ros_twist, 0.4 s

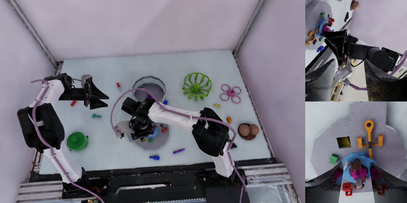R 231 37 64, -7 26 -96, 94 33 2, 40. L 347 202 186, 10 -94 -33, 21 -31 93, 44. Camera -91 5 923, 49 -2 -87, -7 -100 -1

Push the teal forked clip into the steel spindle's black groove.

right_twist: {linear: {x: 0.002, y: -0.006, z: 0.048}, angular: {x: 0.00, y: 0.00, z: 0.00}}
right_gripper: {position: 0.040}
left_twist: {linear: {x: 0.002, y: 0.055, z: -0.061}, angular: {x: 0.45, y: 0.34, z: 0.43}}
left_gripper: {position: 0.052}
